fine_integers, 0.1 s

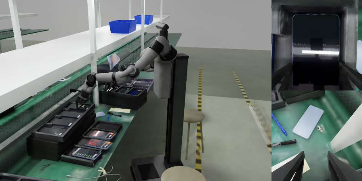R 434 -241 162, 61 44 -65, 61 -79 4, 39. L 659 43 167, 40 -18 -90, -40 -92 0, 77. Base. Camera 615 1732 883, -20 -92 -34, -98 21 0
43430,-24149,16177,-25101,-8911,-11674,3871,65873,4265,16748,29086,-6001,6760,7652,0,0,0

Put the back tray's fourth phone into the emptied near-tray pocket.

43420,-24150,16161,-25101,-8911,-11673,3962,64590,4757,19568,28984,-6203,7081,5989,-3,0,2
